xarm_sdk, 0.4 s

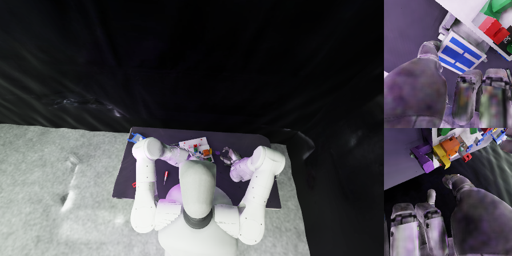R 460 -168 150, 38 60 -70, -84 54 0, 25, tips -39 -78 198, -35 -109 196, -18 -75 99, 1 -78 91, 19 -87 80. L 353 -26 80, 24 7 -97, 14 -99 -3, 71, tips -53 58 200, -54 143 200, -17 75 101, 3 76 93, 21 82 84. Camera -86 36 1324, 53 2 -85, 8 -100 2
right.set_servo_cartesian([460.2, -167.8, 149.6, 180.0, 45.7, -122.4])
right.set_gripper_position(229)
right.move_thumb(-38.9, -77.6, 198.4)
right.move_index(-34.9, -108.6, 196.5)
right.move_middle(-17.6, -74.7, 98.9)
right.move_ring(1.1, -78.3, 90.5)
right.move_little(19.3, -86.8, 80.1)
left.set_servo_cartesian([353.2, -26.3, 80.4, -178.0, -14.2, 7.8])
left.set_gripper_position(631)
left.move_thumb(-52.8, 57.7, 200.2)
left.move_index(-54.0, 142.6, 200.5)
left.move_middle(-16.6, 74.8, 100.8)
left.move_ring(2.8, 75.5, 92.7)
left.move_little(20.6, 82.5, 84.1)

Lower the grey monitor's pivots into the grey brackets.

right.set_servo_cartesian([460.6, -168.5, 150.4, 181.5, 44.8, -119.9])
right.set_gripper_position(245)
right.move_thumb(-38.6, -78.4, 198.1)
right.move_index(-34.8, -108.3, 196.3)
left.set_servo_cartesian([353.3, -26.3, 80.4, -178.0, -14.3, 7.8])
left.set_gripper_position(562)
left.move_thumb(-52.9, 57.6, 200.2)
